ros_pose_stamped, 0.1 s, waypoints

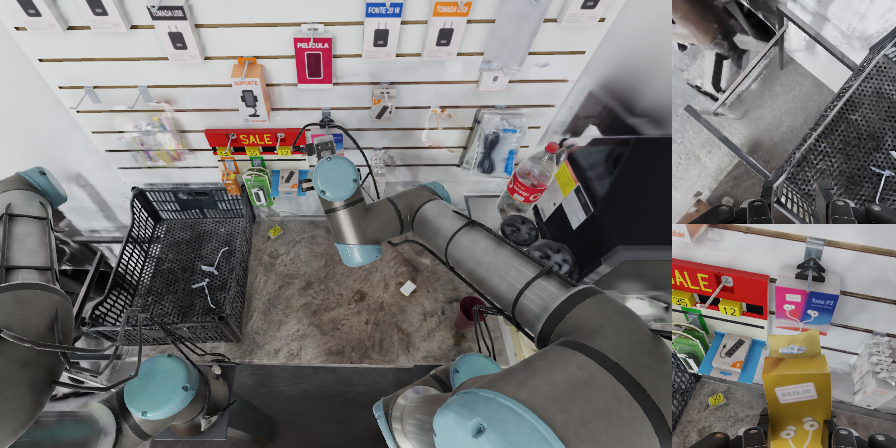R 454 -15 478, 63 5 -78, 18 -98 9, 40. L 271 678 421, 7 6 -100, 64 -77 0, 37. Camera -128 -32 1162, 55 0 -83, 0 -100 0
right_pose: {position: {x: 0.4537, y: -0.0149, z: 0.4777}, orientation: {x: 0.937, y: 0.100, z: 0.335, w: 0.012}}
right_gripper: {position: 0.0399}
left_pose: {position: {x: 0.2709, y: 0.6782, z: 0.4206}, orientation: {x: -0.939, y: -0.340, z: -0.042, w: 0.014}}
left_gripper: {position: 0.0367}

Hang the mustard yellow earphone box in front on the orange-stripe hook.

right_pose: {position: {x: 0.4938, y: 0.0951, z: 0.4377}, orientation: {x: 0.946, y: 0.069, z: 0.317, w: -0.002}}
right_gripper: {position: 0.0397}
left_pose: {position: {x: 0.2716, y: 0.6775, z: 0.4204}, orientation: {x: -0.939, y: -0.341, z: -0.037, w: 0.014}}
left_gripper: {position: 0.0362}
